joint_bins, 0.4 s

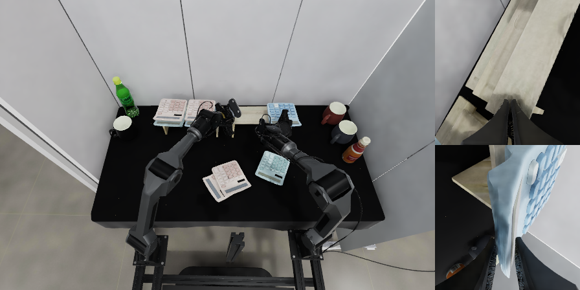R joints 27 101 -73 -64 61 -15, 432 -265 168, 62 -53 -58, 67 -3 74, 17. L joints -34 125 -114 -5 40 42, 494 -33 132, 51 -44 -74, -85 -40 -35, 0. Camera -128 41 985, 50 -1 -87, -3 -100 -1

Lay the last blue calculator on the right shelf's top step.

128 131 132 124 125 136 0 128 128 129 128 128 128 0
